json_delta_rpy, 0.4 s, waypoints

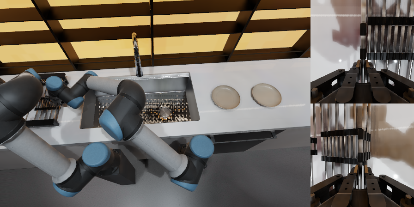R 374 574 84, 13 41 -90, 0 -91 -42, 9. L 375 775 76, 1 0 -100, 1 -100 0, 8. Camera -197 -16 1027, 48 -3 -87, -7 -100 0

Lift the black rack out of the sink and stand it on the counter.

{"right": {"position": {"x": 0.9, "y": 3.4, "z": -1.1}, "rotation": {"roll": 0.3, "pitch": -0.6, "yaw": 0.0}, "grip": 0.00}, "left": {"position": {"x": -1.9, "y": 1.8, "z": -4.3}, "rotation": {"roll": 0.3, "pitch": 0.4, "yaw": -0.3}, "grip": 0.00}}
